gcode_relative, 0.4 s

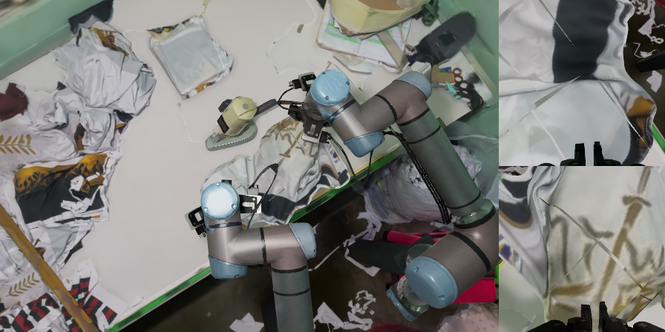R 618 -122 405, 2 0 -100, 74 68 1, 9. L 538 196 401, 2 0 -100, -82 57 -1, 10. Camera 466 179 1518, 12 -8 -99, -53 -85 1

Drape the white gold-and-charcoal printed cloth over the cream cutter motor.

T1 G91 G1 X72.1 Y-12.6 Z25.4 A0.1 B-8.7 C-2.0 S0.0
T2 G91 G1 X85.6 Y-9.2 Z10.2 A0.0 B-8.8 C-2.2 S0.0
